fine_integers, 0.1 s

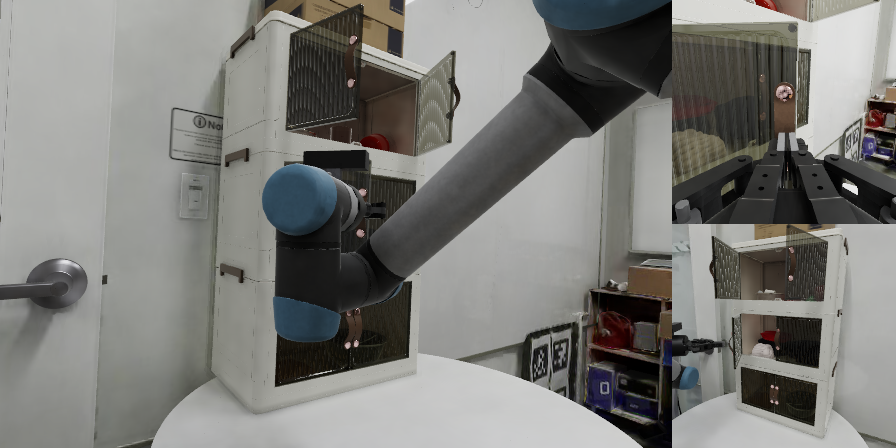R 693 138 415, 63 -77 -1, -77 -63 1, 1. Camera 147 562 389, 82 -57 0, -57 -82 5
69305,13839,41496,17006,-7939,16810,148

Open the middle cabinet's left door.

68996,13220,41782,17287,-7793,17012,3950
